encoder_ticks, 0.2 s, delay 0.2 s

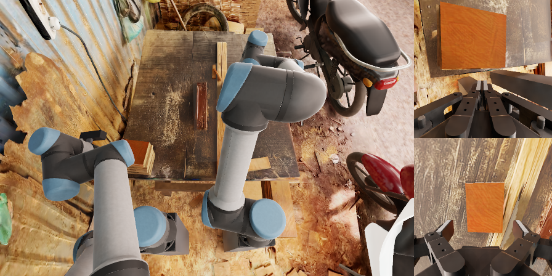R joints -195 -61 95 -121 -82 153, 645 -191 86, 1 15 -99, -19 97 15, 85. L joints -159 -117 141 -111 -113 29, 223 313 164, 10 -38 -92, -16 -92 37, 1. Camera -100 9 947, 47 -3 -88, -5 -100 1
-175,1351,3128,666,1120,3791,85,235,713,3655,784,759,2380,1

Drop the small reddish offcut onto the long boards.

-167,1395,3159,592,1121,3800,85,235,713,3655,784,759,2380,0
